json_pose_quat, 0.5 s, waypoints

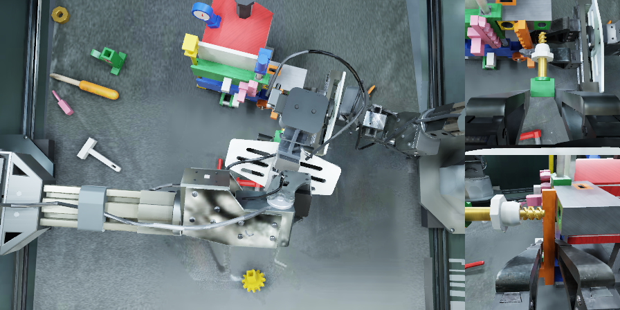R 148 -75 112, 26 96 -2, 96 -26 1, 11. L 64 -75 171, 48 -16 -86, -28 -96 2, 25. Camera 2 -2 719, 8 1 -100, -1 -100 -1
{"right": {"position": [0.148, -0.075, 0.112], "rotation": [0.422, -0.565, -0.437, -0.559], "gripper": 0.011}, "left": {"position": [0.064, -0.075, 0.171], "rotation": [0.047, 0.956, -0.132, 0.256], "gripper": 0.025}}

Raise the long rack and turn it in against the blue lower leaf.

{"right": {"position": [0.148, -0.075, 0.109], "rotation": [0.420, -0.569, -0.438, -0.554], "gripper": 0.008}, "left": {"position": [0.067, -0.077, 0.170], "rotation": [0.045, 0.956, -0.128, 0.261], "gripper": 0.000}}
